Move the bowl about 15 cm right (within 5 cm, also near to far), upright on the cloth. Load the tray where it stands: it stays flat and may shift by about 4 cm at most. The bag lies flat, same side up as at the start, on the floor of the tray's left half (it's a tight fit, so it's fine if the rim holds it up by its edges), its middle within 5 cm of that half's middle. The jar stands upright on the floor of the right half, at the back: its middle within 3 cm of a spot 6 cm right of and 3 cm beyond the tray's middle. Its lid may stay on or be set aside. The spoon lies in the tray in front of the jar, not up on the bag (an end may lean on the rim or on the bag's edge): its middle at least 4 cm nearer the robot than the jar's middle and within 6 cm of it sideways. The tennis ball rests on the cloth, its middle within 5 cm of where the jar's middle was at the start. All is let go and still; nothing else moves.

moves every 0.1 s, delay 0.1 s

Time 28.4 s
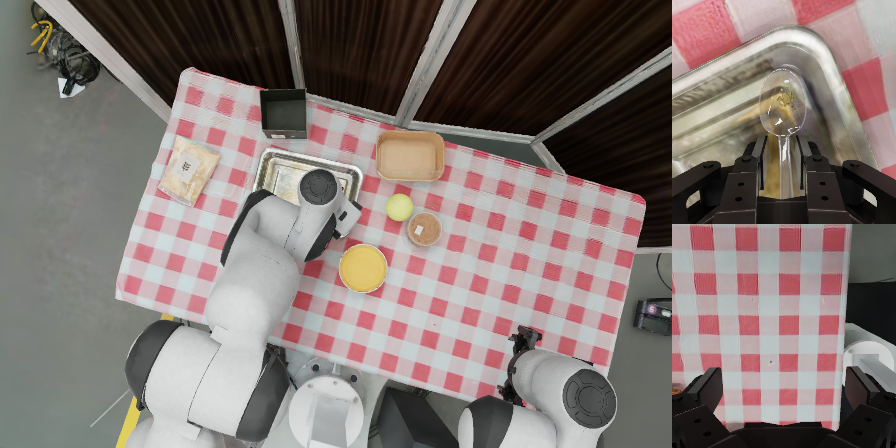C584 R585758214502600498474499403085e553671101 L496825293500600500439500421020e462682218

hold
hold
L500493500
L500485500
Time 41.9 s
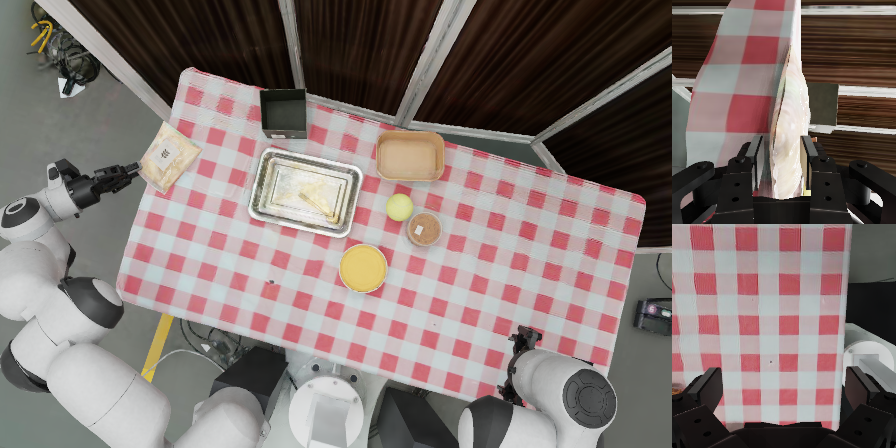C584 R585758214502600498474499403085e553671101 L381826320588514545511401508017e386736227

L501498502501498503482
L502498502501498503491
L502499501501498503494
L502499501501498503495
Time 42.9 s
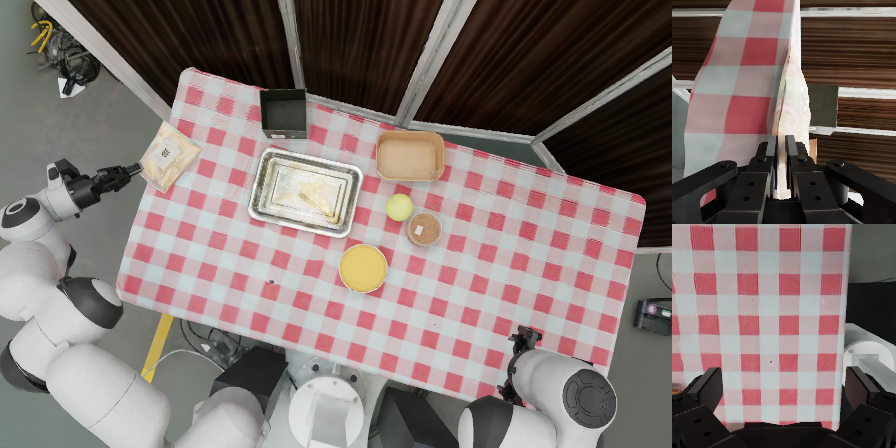C584 R585758214502600498474499403085e553671101 L382825320588514546512401508005e386734227

L499483500
L503469498
L508458496
L514459494
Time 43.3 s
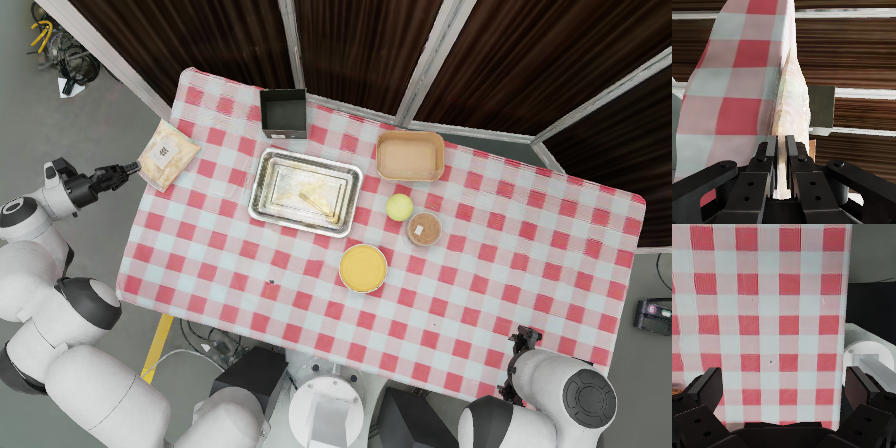C584 R585758214502600498474499403085e553671101 L381820321587515546513401508005e386730227

L520464492
L518477493
L514488494
L509495496
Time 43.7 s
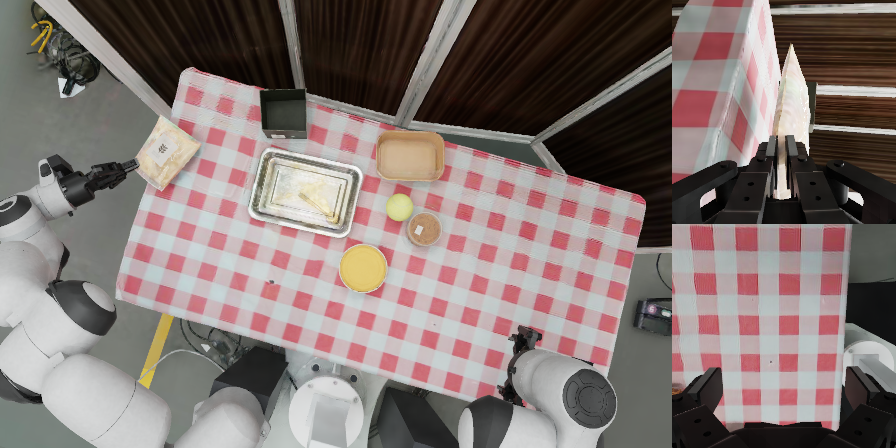C584 R585758214502600498474499403085e553671101 L385812319588515546513401508005e388722226

L505498497
L503498498
L502497499
L501496500
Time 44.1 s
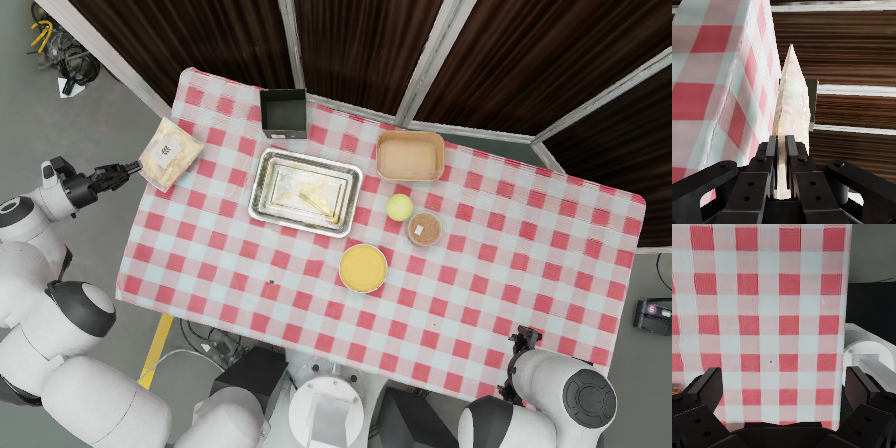C584 R585758214502600498474499403085e553671101 L386812319587516546514401508005e389719226

L500497500
L500497501
L500498501
hold
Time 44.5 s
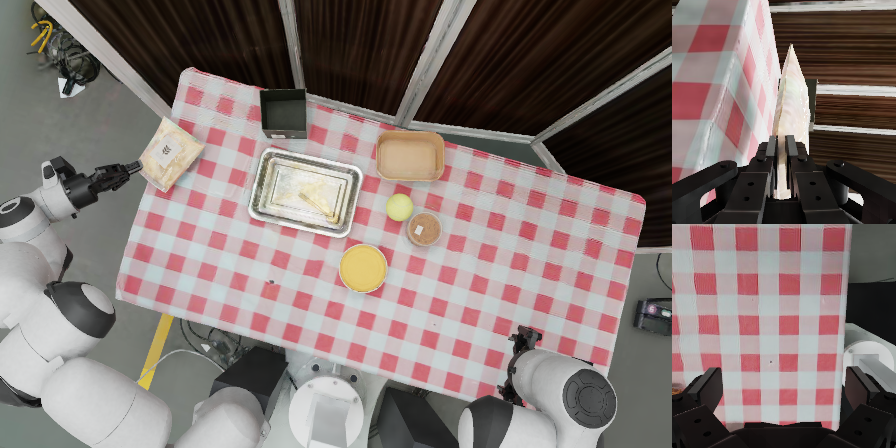C584 R585758214502600498474499403085e553671101 L387812319587516547514401508005e389718225

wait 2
L506498497500498500495
L513496494500497501495
L531493487499493501495
L546489481498491502495
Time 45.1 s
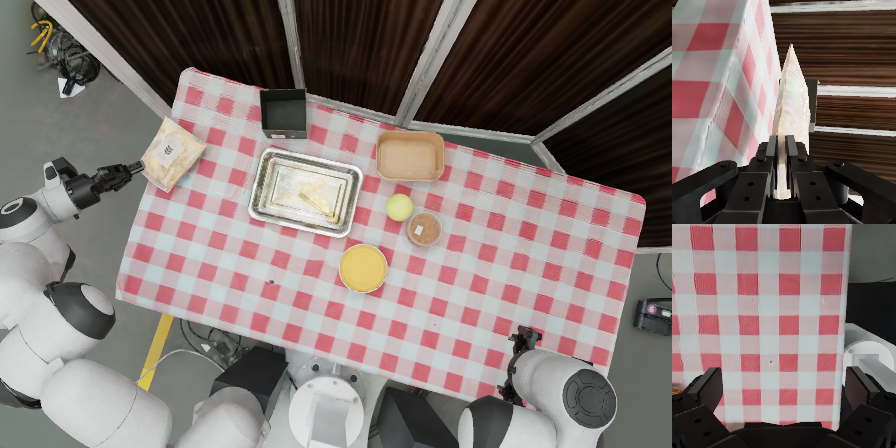C584 R585758214502600498474499403085e553671101 L389812318586517549515401508005e391714225

L560486475497488503495
L569483471496487505495
L573482468495487505495
L573481466495487506495
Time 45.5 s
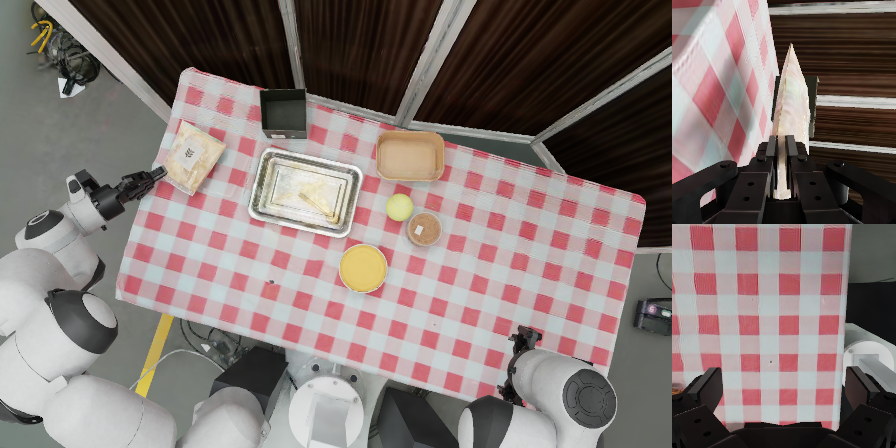C584 R585758214502600498474499403085e553671101 L407810313579520558515402512005e399700221

L571483467495487506495
L568484469496487506495
L564487473496488505495
L561489477497488505495
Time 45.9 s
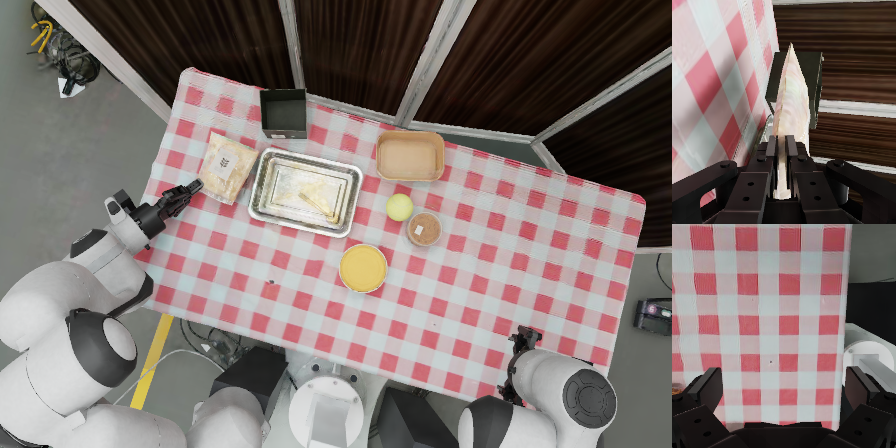C584 R585758214502600498474499403085e553671101 L429807305570526566518404520005e412685216

L559491482498489504495
L558493486498489504495
L558494490498490504495
L557494492499491504495
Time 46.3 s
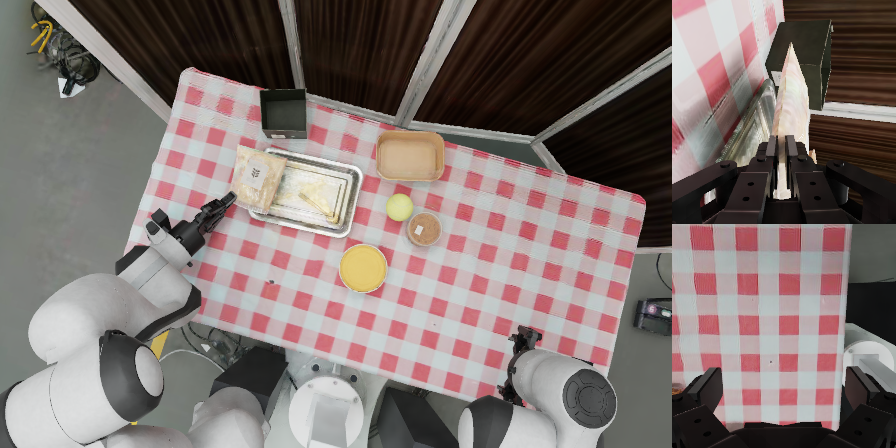C584 R585758214502600498474499403085e553671101 L448808298561532572519405526005e423677211

L547496497500493503495
L537498502501494502495
L520504508502495501495
L509509514502497500495
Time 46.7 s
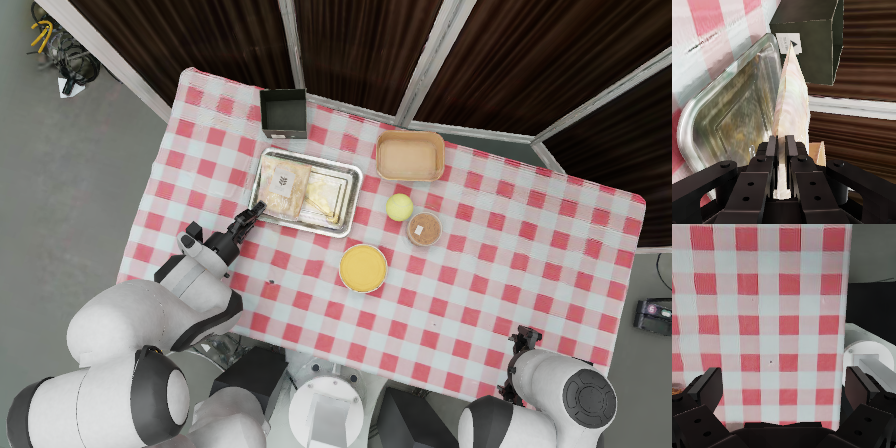C584 R585758214502600498474499403085e553671101 L462809294556536575521407530005e430675210

L502512517503498499495
L499515519503498499495
L499516521503498499495
L498515522503498498495
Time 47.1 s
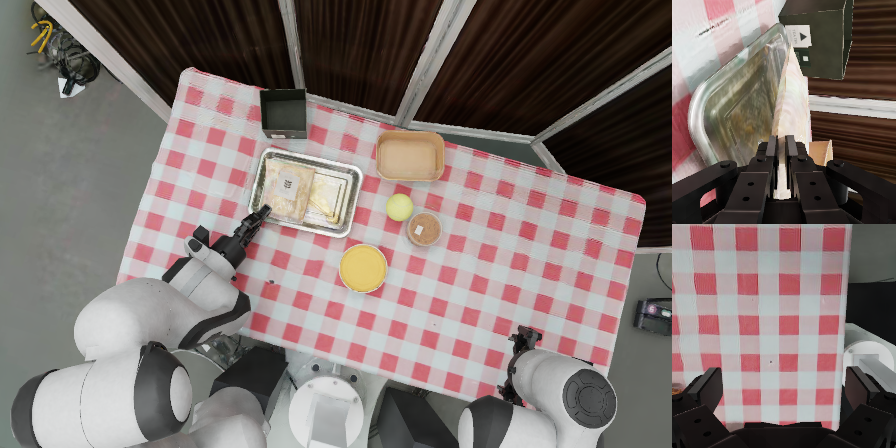C584 R585758214502600498474499403085e553671101 L463813292555538575522407530005e430676212

L498510522503499498495
L498506522504499498495
L498502522504499498495
L498500521504499498495
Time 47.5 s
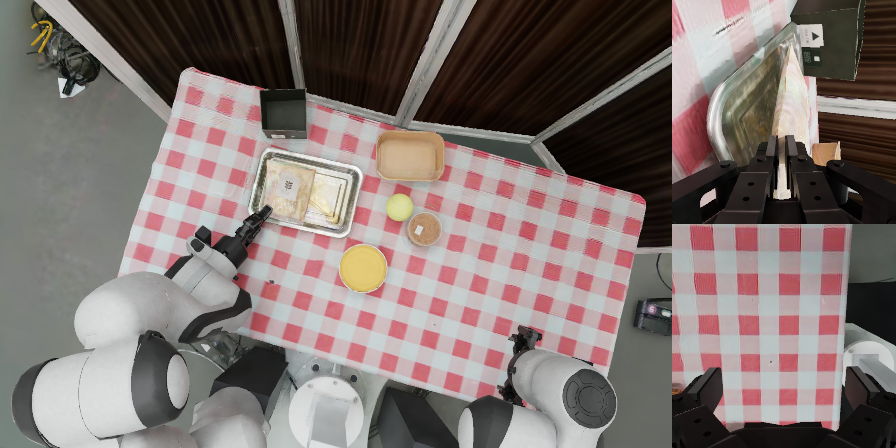C584 R585758214502600498474499403085e553671101 L463815293555538575522408531005e429678215

L498499520504499497516
L498499520504499497516
L498499520504499497515
L498499520504499497506
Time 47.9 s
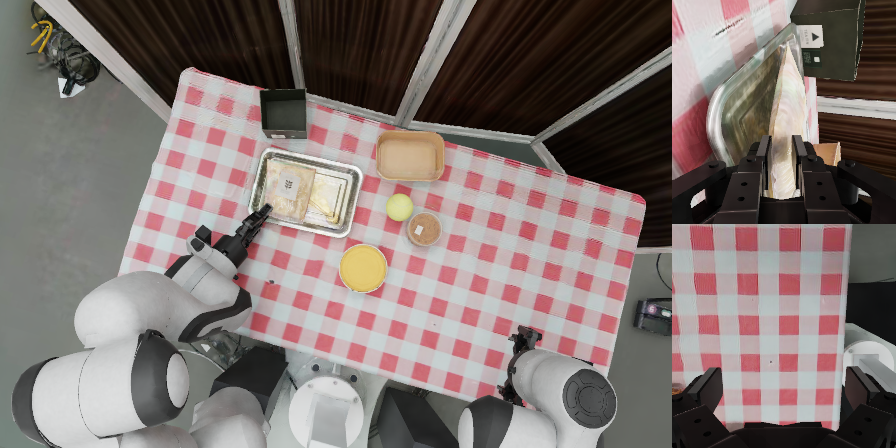C584 R585758214502600498474499403085e553671101 L463815293554538575522408531021e428678215

L498499519504499497500
L498499519504499497500
L499501517503499498500
L500501514503499498500
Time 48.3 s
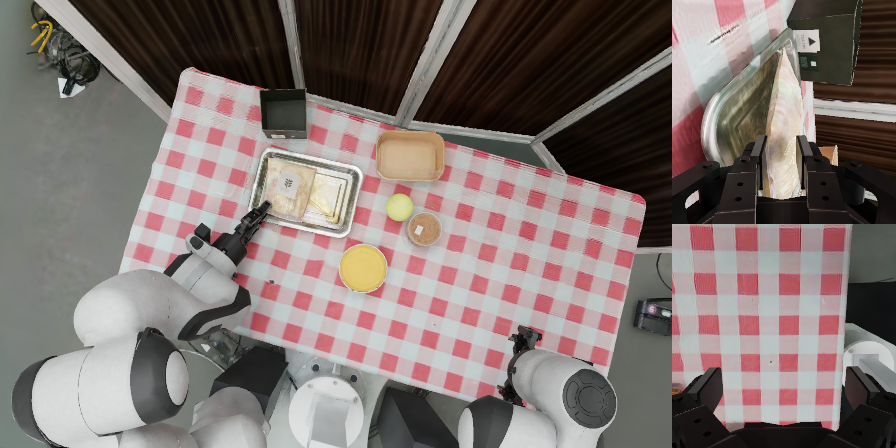C584 R585758214502600498474499403085e553671101 L462815295554537575522407530021e428679215

L500500512503499498500
L500500512503499498500
L500499512
L500499512499499501500
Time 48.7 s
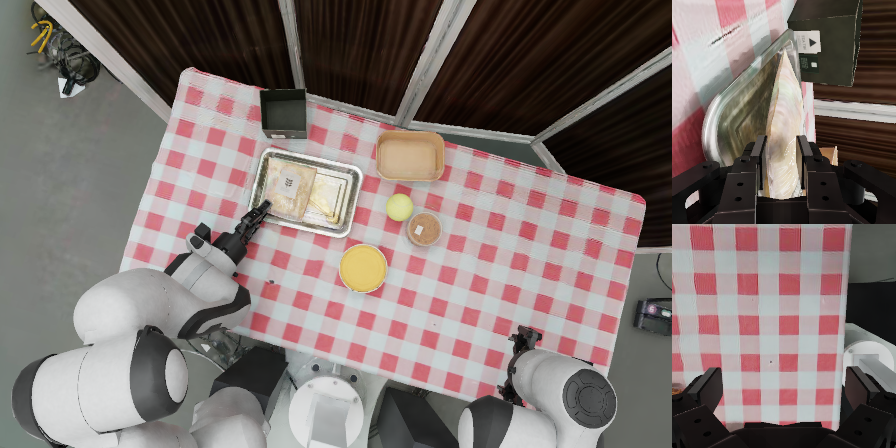C584 R585758214502600498474499403085e553671101 L462816295554537576521407530021e428679216

L499499511496499504500
L499499510491499507509
L499496509488500509509
L499493508486499509506
L496495504484498510500
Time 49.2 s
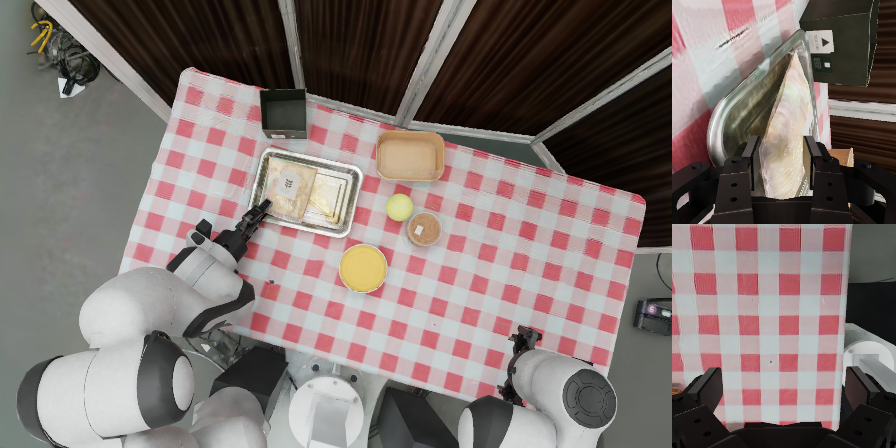C584 R585758214502600498474499403085e553671101 L461817295551549571530413539030e431677214

L495494502484498509500
L494494500484498509500
L492493495485498509500
L490493492485499509500
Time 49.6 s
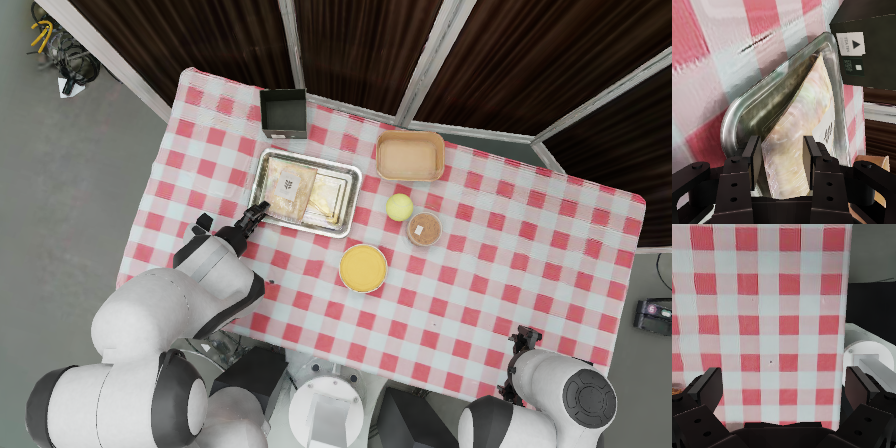C584 R585758214502600498474499403085e553671101 L459818293544565562539424552030e436674210

L488490489487499507500
L487489487490499506500
L492489493494499503500
L497490497497499501500
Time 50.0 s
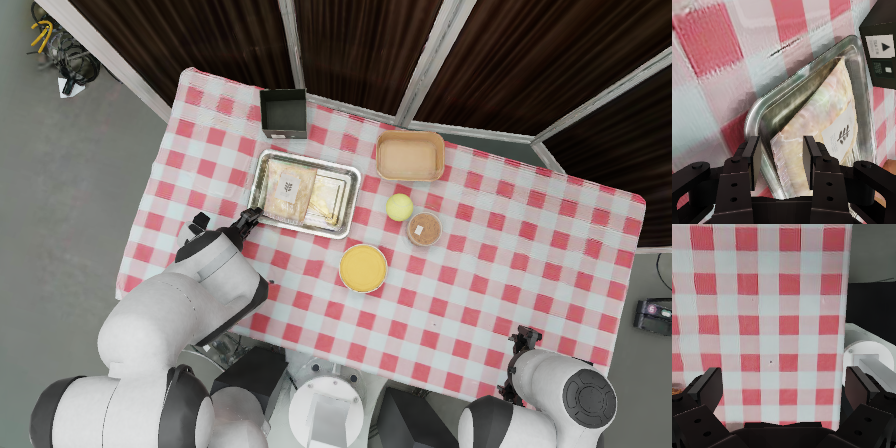C584 R585758214502600498474499403085e553671101 L455817288538575555545434560030e438672206

L501492500
L503493502
L504494503
L504494504
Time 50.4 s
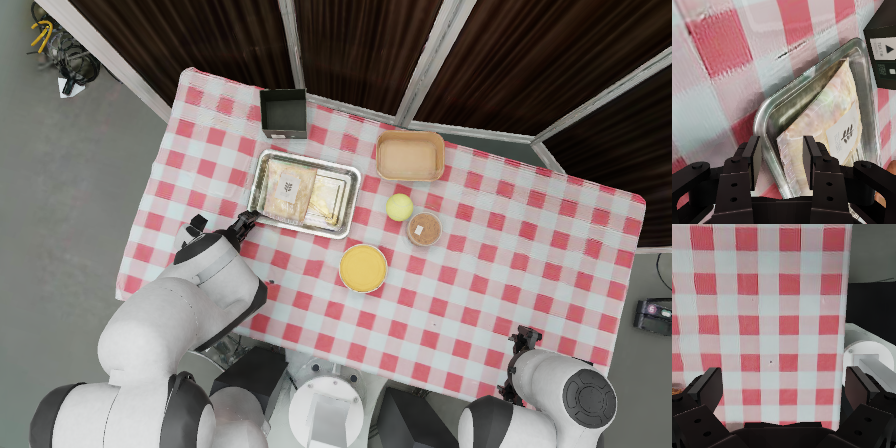C584 R585758214502600498474499403085e553671101 L454816287537575554545434561030e439671205

L504494504
L504494504
L504494504
L504494504
L504494504
L503494504
L502495504
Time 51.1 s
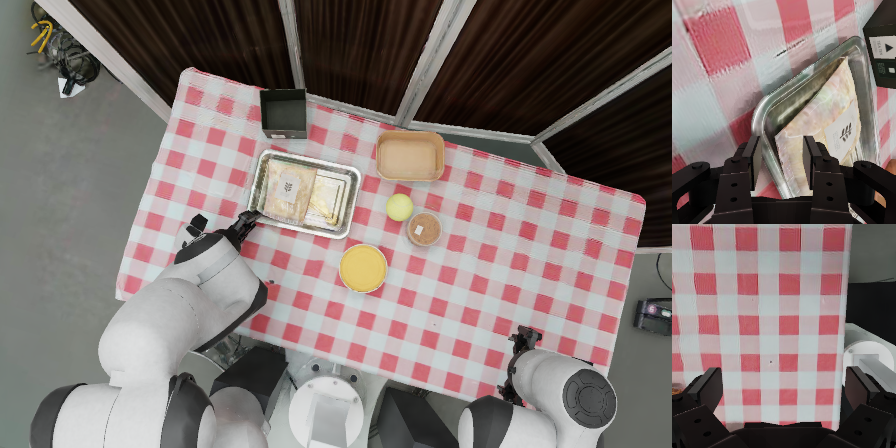C584 R585758214502600498474499403085e553671101 L455815287538575554544434561030e439671204

L501497503
L500499502
hold
hold
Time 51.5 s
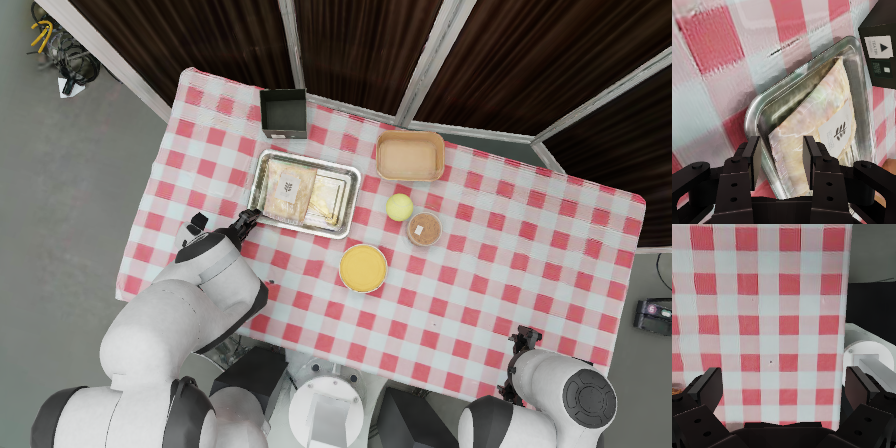C584 R585758214502600498474499403085e553671101 L455815288538575554544434561030e440671204

hold
hold
hold
hold
hold
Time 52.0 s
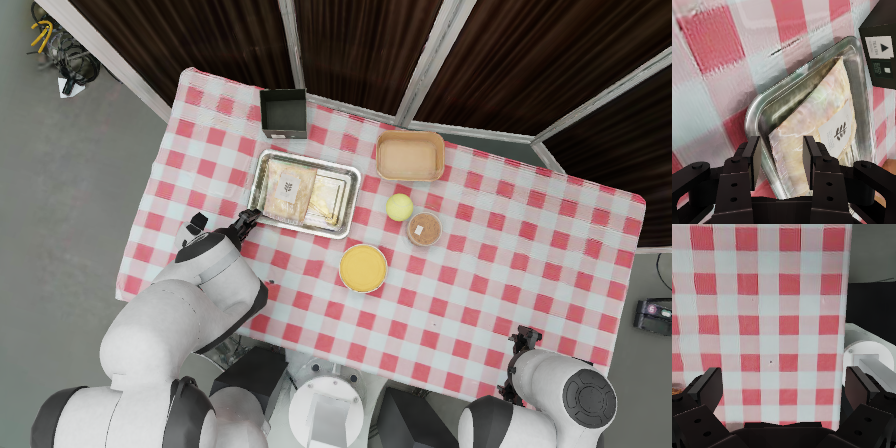C584 R585758214502600498474499403085e553671101 L455815288538575554544434561030e440670203

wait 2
R497504506 L497495498
R494507512500502500500 L494489493
R487517527500504500500 L485476485500500500540
R480526542501506500500 L476465477500500500540
R472536559501508501500 L458455473501499500540
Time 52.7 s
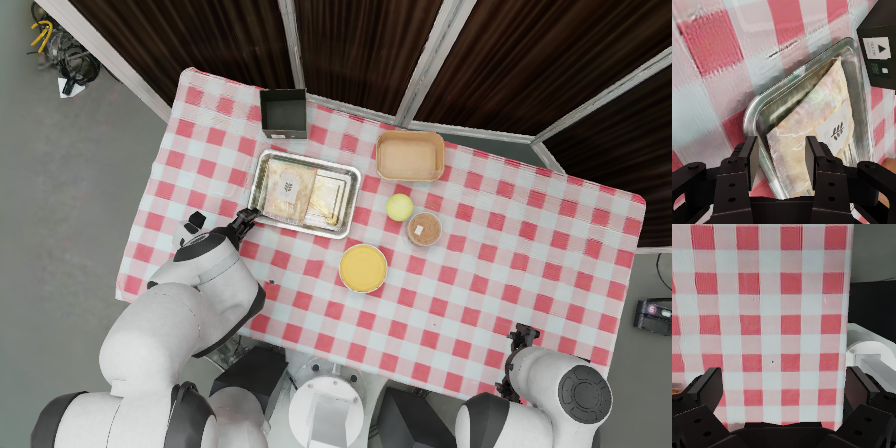C584 R583761217503600499472500404085e554669106 L453811287538577552545436562042e441669198

R467542570500509502500 L443449472502499499540
R465545578499510502500 L439449473502499498534
R464546582499510502500 L441453474502499497525
R464547585499511503500 L457464477502499496516
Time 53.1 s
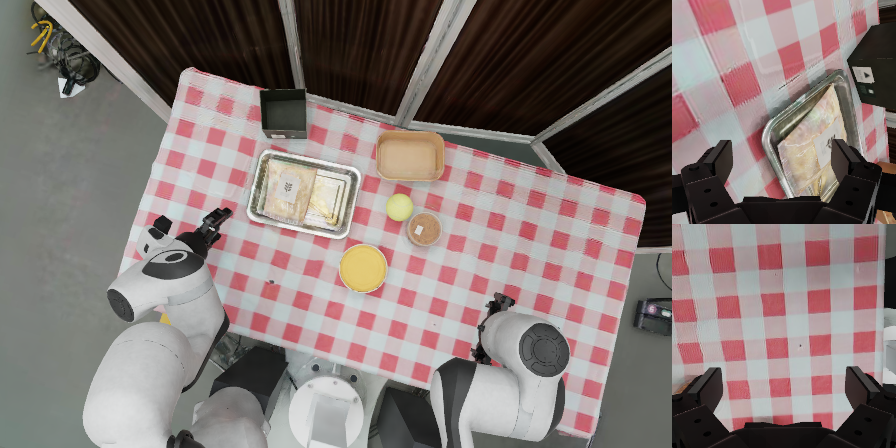C584 R574772234503600500465501406085e557665124 L434797282535577552546437562077e443664184

R463548585500511503500 L472474481501500496508
R464548585500511503500 L489486485501501496500
R465548585500511502500 L499494488500501496500
R466548586500511501500 L503498491500501497500
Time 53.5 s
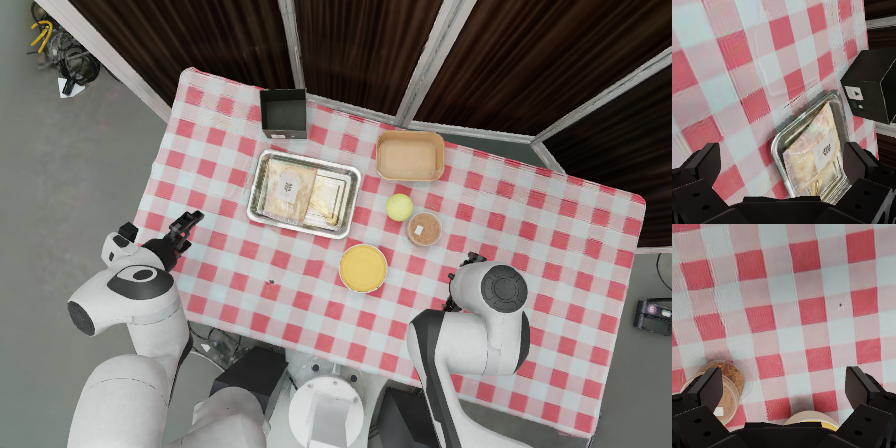C584 R563785254501600499456500410085e561665150 L426791280535577554545436562084e444663175

R467549586500511501500 L504500492500501497500
R469546582501510501500 L504500493501501497500
R471544577501509500500 L504500493501501497500
R478535563501507500500 L504500493501501497500
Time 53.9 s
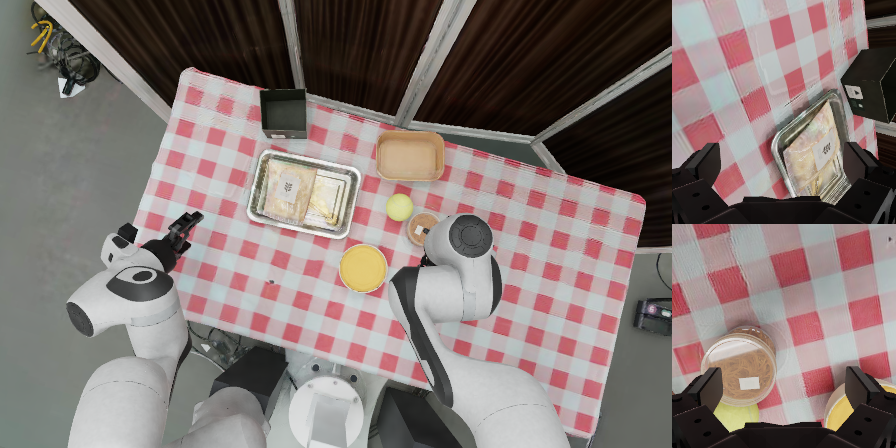C584 R554797273500600499448499415085e564672172 L426791279535577553545436562084e445663175

R484527551501506500500 L504500493501501497500
R492516536501504499500 L503499493501501497500
R498508525502503499500 L503499493501501497500
R501503517502502498500 L502499494
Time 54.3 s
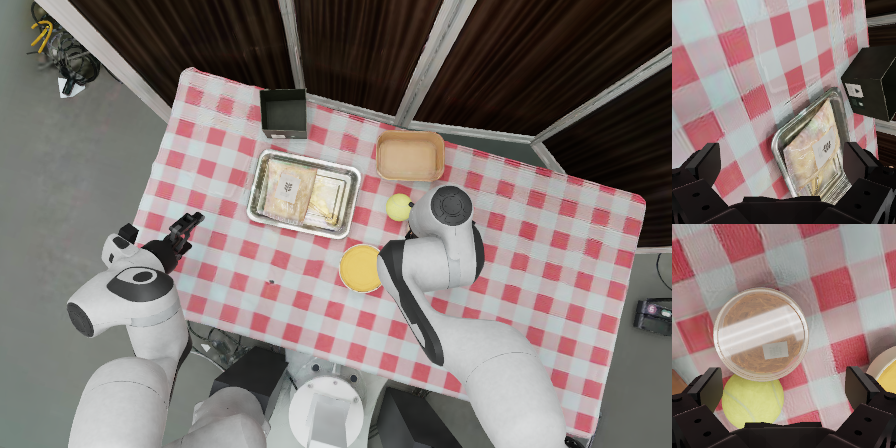C584 R549804283498600498445498417085e565678183 L427791279536577553545436562084e445663175

R502500513 L501499495
R502500511 L500499496
R501500510 L500499496
R501501509 L500499496
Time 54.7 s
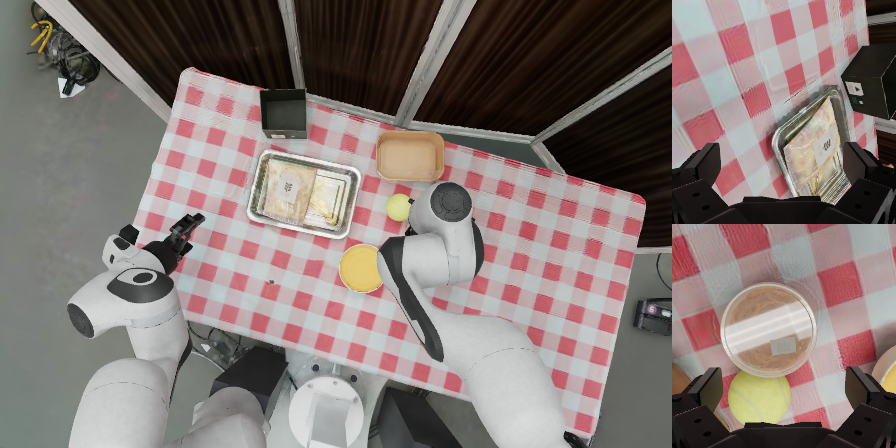C584 R549804283499600499444498417085e565679184 L427791278536577553545436562084e445663174

R501501509 L500499496
R501501509 L500499496
R502501509 L500499497
R502501509 L500499498
R501501509
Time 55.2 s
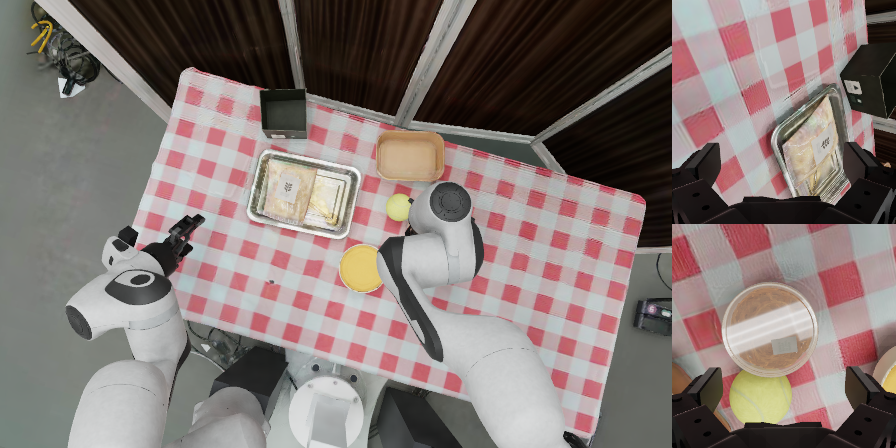C584 R549803284499600499444499417085e565679184 L427791278537576553543435562084e445663174

R500502508
R500502507
R500502507
R501502507
R501502507
R501502507
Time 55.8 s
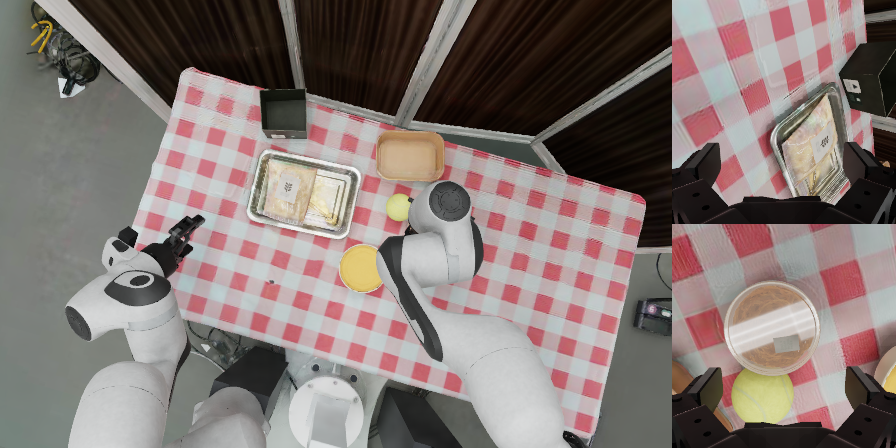C584 R549803284499600499444499417085e565679184 L428791277538576553544435562084e445663173

R501502506
R501502506
R500502506
R500502505
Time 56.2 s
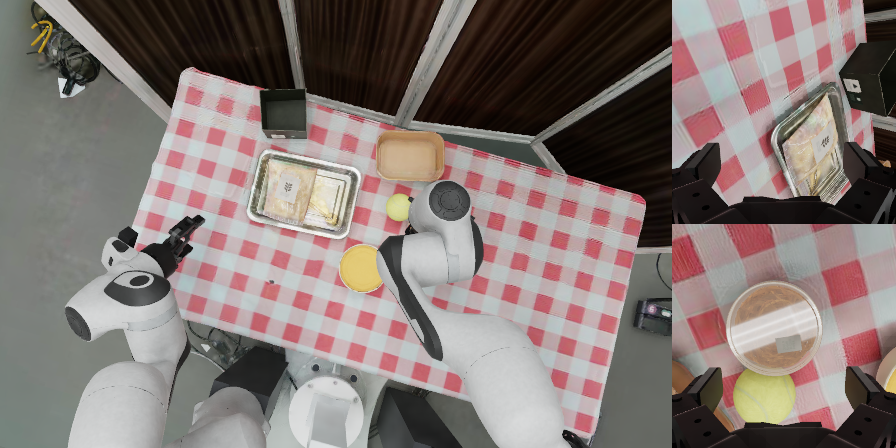C584 R549804285500600500444499417085e565680185 L427791277538576553544435562084e445663173

R500501505
R500501504
R500501504
R500501504
R500501504
R501501504
R501501504
R500501503
R500501502
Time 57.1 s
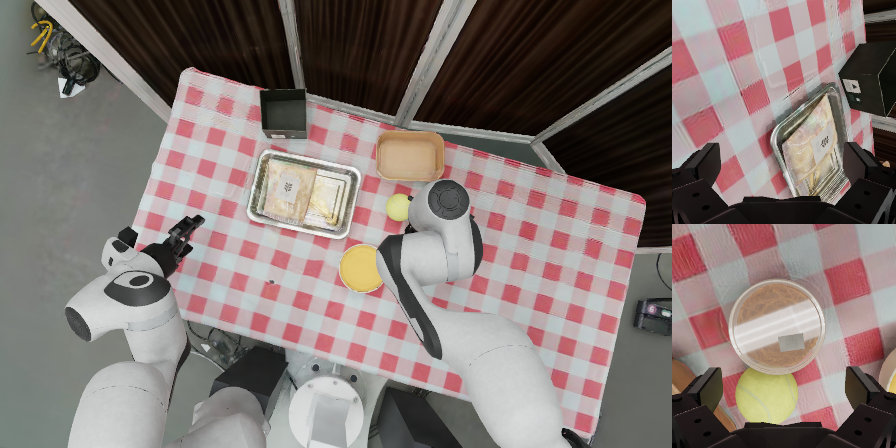C584 R550804285500600500444500417085e564680185 L427791277538576554544434562084e445663173

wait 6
R500508502
R501515502
R501526502
R502533502
R504532500
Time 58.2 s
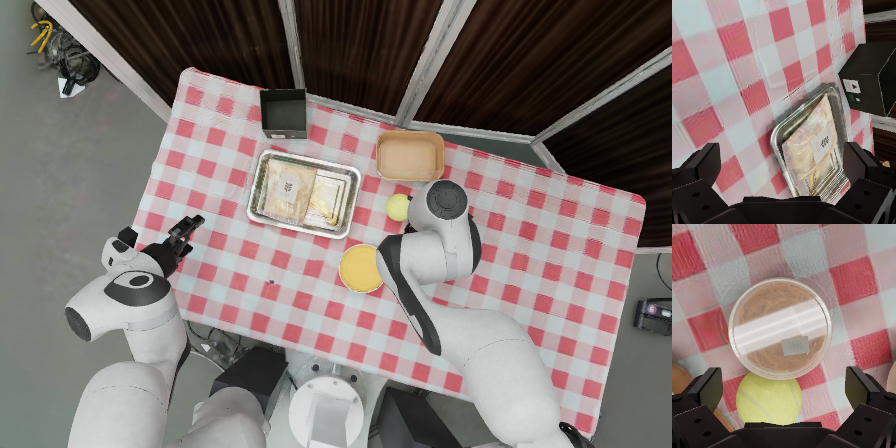C584 R550809286500600500443500418085e565682188 L427791278538575554544434562084e445663173

R506529499
R509521496
R511515494
R511509492
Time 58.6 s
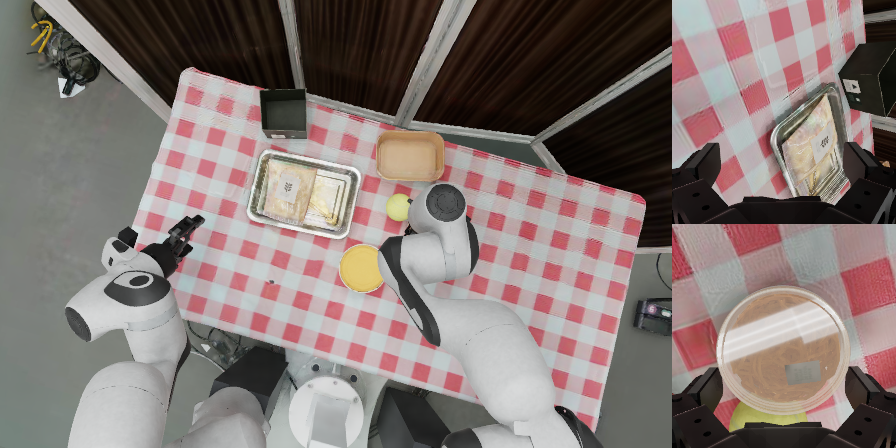C584 R552817286500600500443500418085e565685191 L427791278538575554544434562084e445663173

R512506490
R512504488
R512503487
R510501488
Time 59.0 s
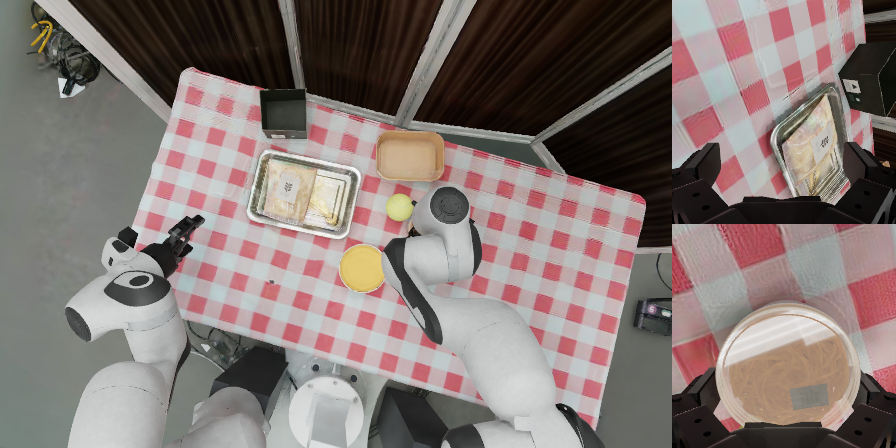C584 R555820285501600500442500419085e566686192 L427791278538575554544434562084e445663173

R507499490
R505497491500498501460
R504496492500498501460
R503496492500498501460
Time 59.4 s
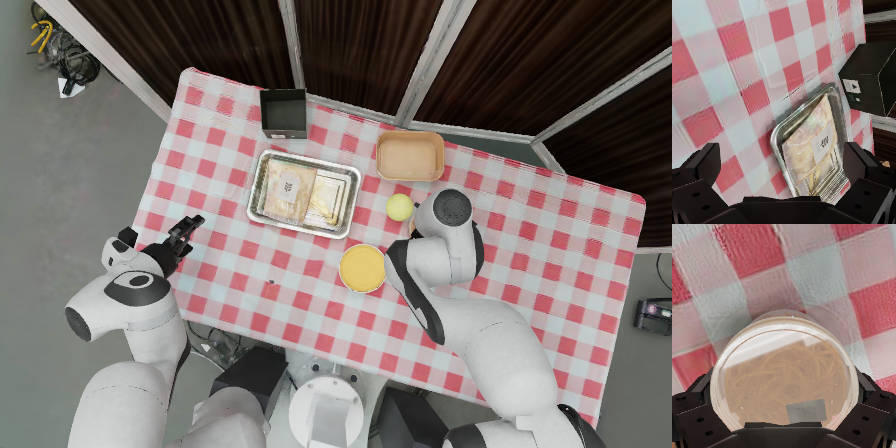C584 R556820284501600500442500419077e566686192 L427791278538575554544434562084e445663173

R503496492500498501460
R503496493500498501460
R503496493500498501460
R503496493
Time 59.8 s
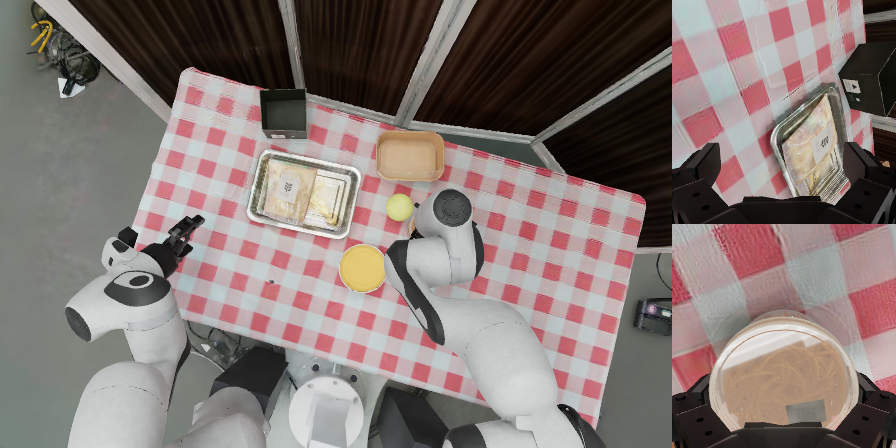C584 R556820284501600499442500419077e566686192 L427791277538575554544434562084e445663173

R503496493
R503496493
R503496493
R501487494
R499479495
R496460497
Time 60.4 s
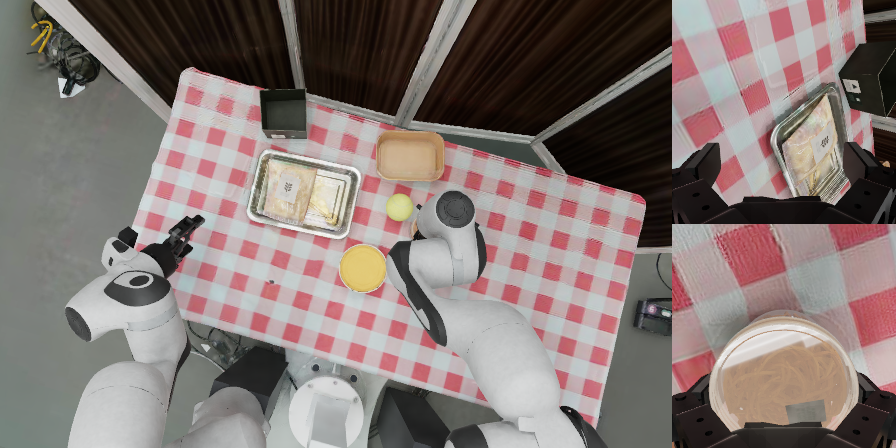C584 R557820283501600500443500418077e567685190 L427791277538576554544434562084e445663173

R494444497
R494443495
R494448494
R495466493
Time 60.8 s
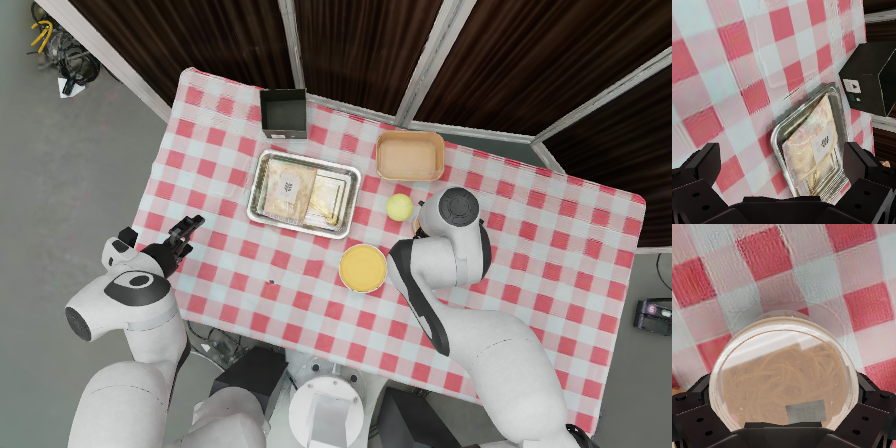C584 R556806285502600502443503418077e566680185 L427791277538576554544434562084e445663173

R495482492498500502490
R496494492497500503490
R496499491497500503490
R496499492497500503490
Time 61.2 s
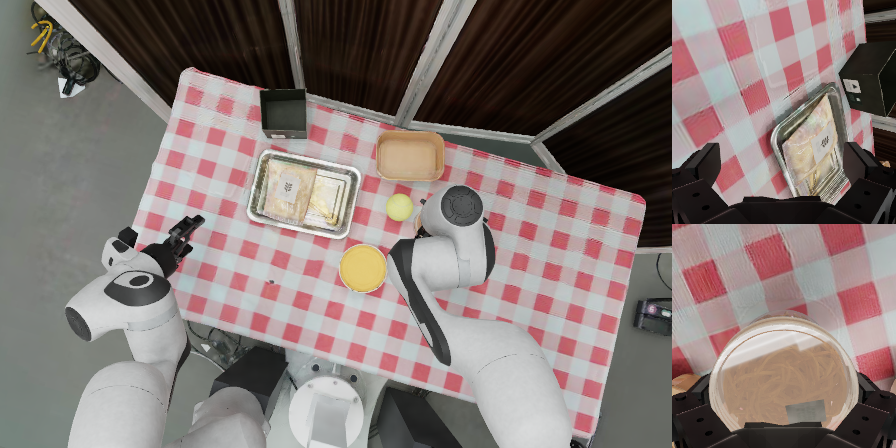C584 R556802284502600502444503417077e566678182 L427791277538576554544434562084e445663173

R495497494498500502490
R494496495498500502490
R494496495498501502490
R495496495498501502490
R495496495498501502490
R495496495498501502490
R495496495498501502490
R495496495498501502490
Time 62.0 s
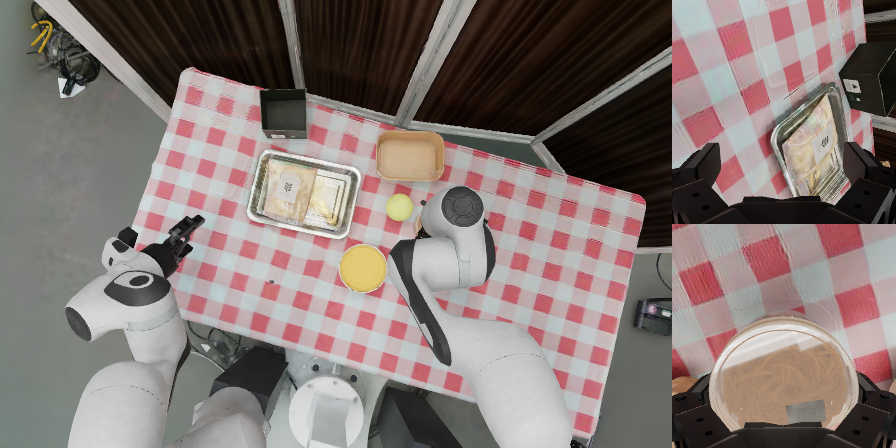C584 R556802284502600502444502417077e566678182 L427791277538576554544434562084e445663173

R496496496
R497496497
R499497498
R500498499
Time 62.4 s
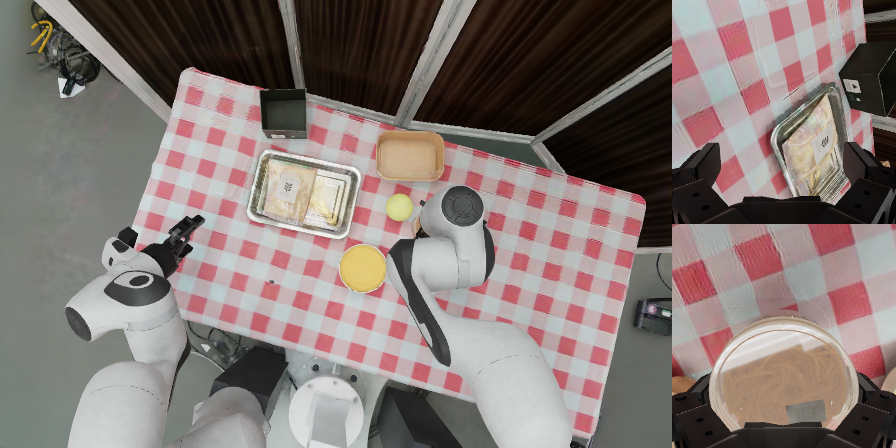C584 R555802283501600500443501418077e566678182 L427791277538576554544434562084e445663173

hold
hold
hold
hold
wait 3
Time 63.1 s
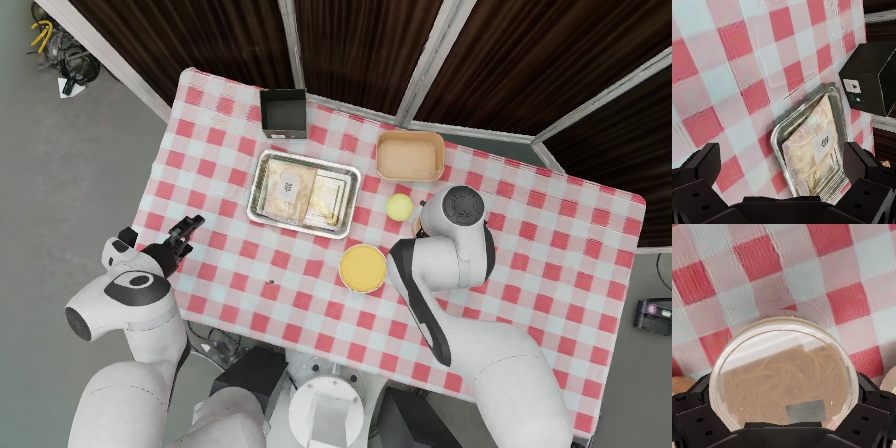C584 R555802283500600500443500418077e565678182 L427791277538576554544434562084e445663173

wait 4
R493498503
R487497506
R470493514
R455490522
R437491531
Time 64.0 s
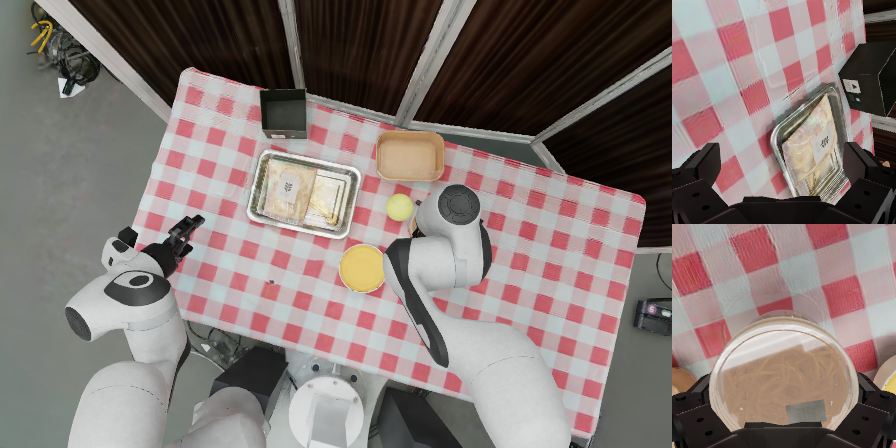C584 R550799284500600500445500417077e564678182 L427791278538576554544434562084e445663173

R425496539
R419503544
R419510547
R422514549499503498490
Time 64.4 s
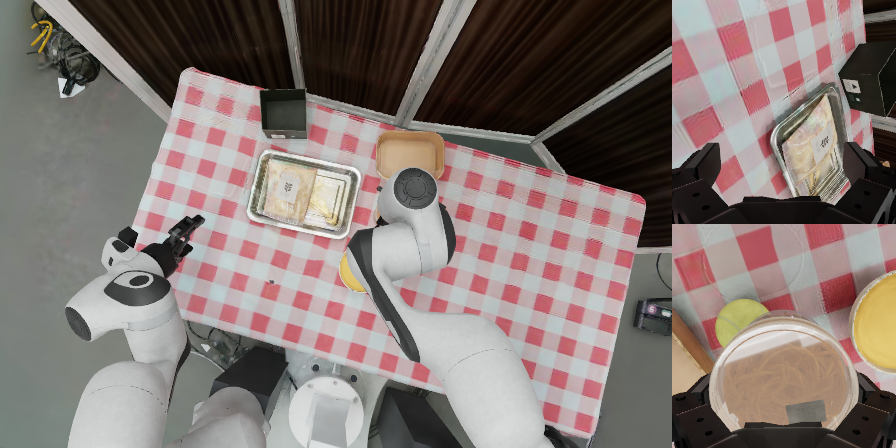C584 R527795291498600500445499416077e558682187 L427791278538576554544434562084e445663173

R425516551500503498490
R436522548500503497490
R445526545501503497490
R464536536501503496490
